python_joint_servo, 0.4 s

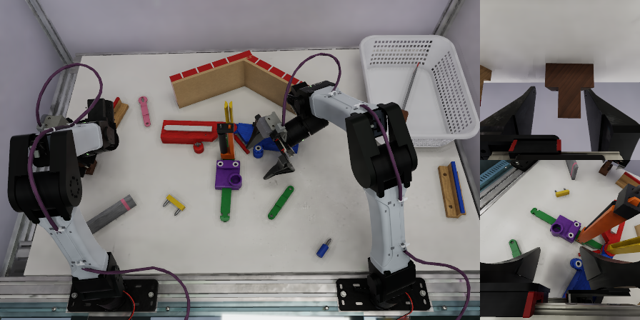R joints 21 125 89 -63 -68 -106, 314 -31 64, -38 85 -38, 88 45 12, 89. L joints 5 107 58 -17 -57 -64, 350 465 32, 13 86 -50, -99 14 -2, 69. Camera -177 -14 929, 50 3 -87, 0 -100 -3
right.servo_j([0.359, 2.177, 1.562, -1.103, -1.183, -1.858])
right.gripper.move(0.089)
left.servo_j([0.093, 1.875, 1.004, -0.300, -1.002, -1.115])
left.gripper.move(0.069)

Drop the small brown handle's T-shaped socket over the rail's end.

left.servo_j([0.096, 1.889, 0.996, -0.283, -0.991, -1.098])
left.gripper.move(0.070)
